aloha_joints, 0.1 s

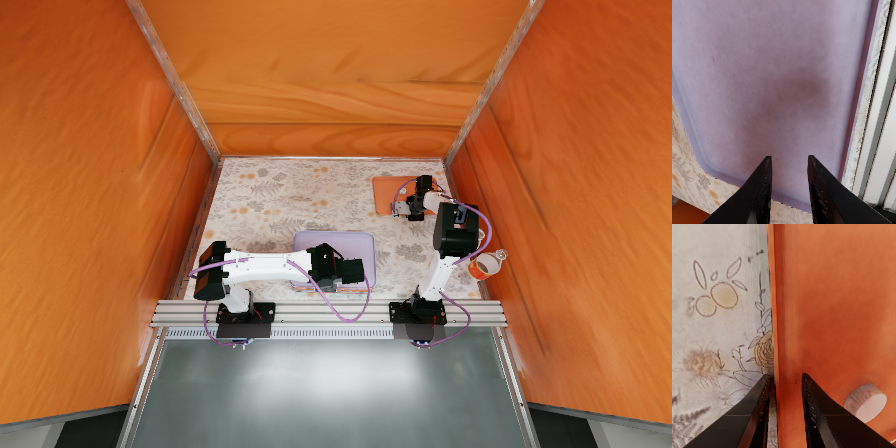R joints -2 111 69 -28 -2 -96, 420 -335 17, 34 0 -94, 94 2 34, 22. L joints -83 92 77 -72 -22 9, 101 20 151, 38 0 -93, -93 3 -38, 22. Camera -176 4 944, 50 -2 -86, 0 -100 2
[-1.456, 1.609, 1.341, -1.251, -0.392, 0.162, 0.24, -0.043, 1.932, 1.208, -0.486, -0.030, -1.669, 0.24]

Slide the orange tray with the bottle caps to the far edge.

[-1.456, 1.609, 1.341, -1.251, -0.392, 0.162, 0.24, -0.041, 1.944, 1.221, -0.491, -0.020, -1.667, 0.24]
